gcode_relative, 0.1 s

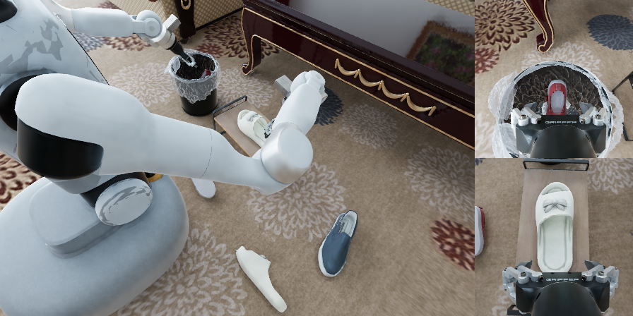R 581 -138 231, 2 27 -96, 100 -5 0, 101. L 590 397 257, 56 -5 -83, -12 -99 -2, 86. Camera 11 -527 1003, 39 42 -82, 74 -68 1

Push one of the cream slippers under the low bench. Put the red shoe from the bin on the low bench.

T1 G91 G1 X-0.3 Y1.8 Z-8.5
T2 G91 G1 X8.3 Y-0.9 Z-12.1 A0.2 B-0.2 C-0.1 S86.3
